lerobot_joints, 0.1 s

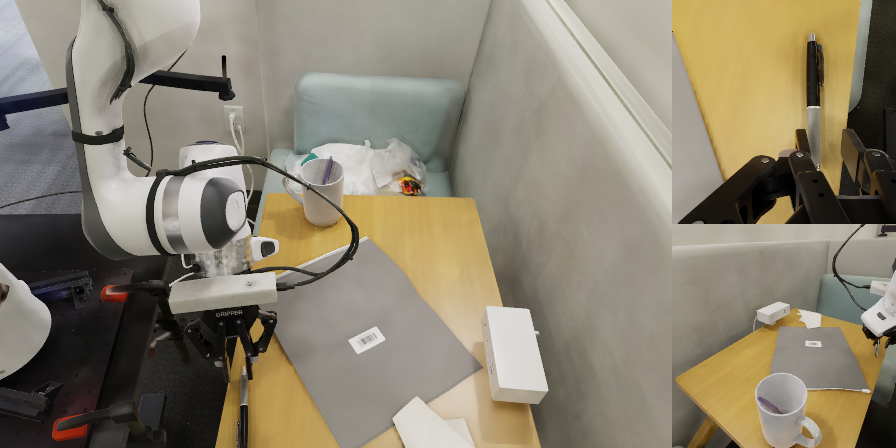R joints 55 36 -42 -153 -64 170 -12, 313 -23 45, 4 -53 -85, -100 -6 0, 30. Camera 435 -380 713, 5 70 -71, 100 -8 0
{"j1.pos": 54.8, "j2.pos": 36.4, "j3.pos": -41.8, "j4.pos": -153.0, "j5.pos": -64.0, "j6.pos": 169.6, "j7.pos": -12.0, "grip.pos": 34}

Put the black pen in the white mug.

{"j1.pos": 54.0, "j2.pos": 41.2, "j3.pos": -40.1, "j4.pos": -150.5, "j5.pos": -63.3, "j6.pos": 171.8, "j7.pos": -10.1, "grip.pos": 34}
